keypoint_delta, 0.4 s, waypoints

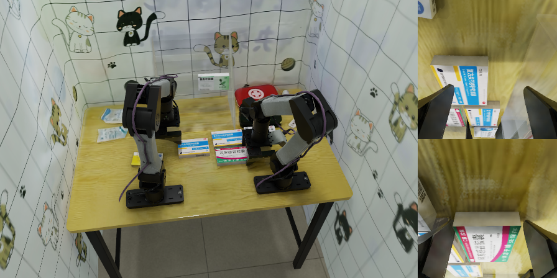R 154 1054 867, 0 100 0, 11 -1 -99, 86. L -122 1008 932, -2 100 1, -14 -2 99, 87. Camera 1069, 0 74 67, 100 0 0

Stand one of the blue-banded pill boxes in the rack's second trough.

R500500500500500504501500495 L499507500507512476507487468
